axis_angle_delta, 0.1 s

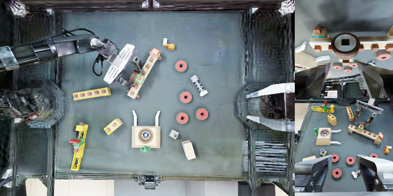R -4 -255 308, 0 78 -63, 100 0 0, 43. L 101 51 98, -32 -50 -80, 85 -53 0, 50. Camera -1 1 700, 4 2 -100, 1 -100 -2

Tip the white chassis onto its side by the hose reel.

right position: 0.0 0.0 0.0; gripper: 4.4
left position: 1.8 2.8 1.0; rotation: -0.81 0.53 0.24 6.0; gripper: 6.1
